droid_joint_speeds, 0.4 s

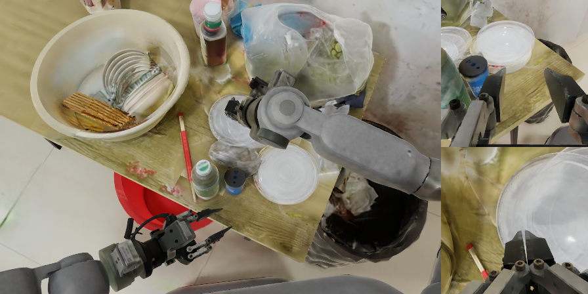R joints -15 51 -34 103 133 -1 65, 516 -41 47, 42 28 -87, -38 -81 -44, 5. L joints -6 -15 95 -136 -40 -8 -9, 246 4 138, 35 -84 -41, -92 -39 0, 39. Camera 108 23 962, 34 -4 -94, -11 -99 0

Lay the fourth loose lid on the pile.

[-0.27, -0.65, 0.27, 0.30, 0.30, -0.27, -0.66, 0.68, 0.00, 0.00, 0.00, 0.00, 0.00, 0.00, 0.00, 0.54]
